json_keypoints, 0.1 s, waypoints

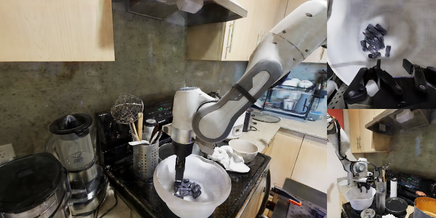R 491 243 106, 3 0 -100, -57 82 -2, 56. Camera 192 677 548, 64 -71 -31, -74 -68 3
{"arm": {"points": [488.2, 243.5, 225.7, 513.1, 212.2, 106.4, 469.9, 274.7, 105.2]}}

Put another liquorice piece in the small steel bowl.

{"arm": {"points": [485.5, 246.7, 226.4, 495.4, 210.5, 106.4, 475.3, 282.9, 106.4]}}
